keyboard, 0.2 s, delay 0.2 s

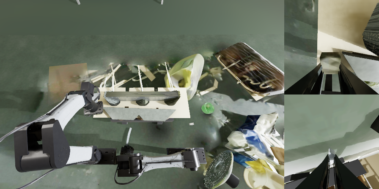R -134 1104 -8, -16 84 51, -96 -26 13, 13. L -276 703 191, -1 100 -1, 98 1 18, 35. Camera 1138, 0 91 41, 100 0 0

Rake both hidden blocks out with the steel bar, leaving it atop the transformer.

R> d1 r1 x13 L> x35
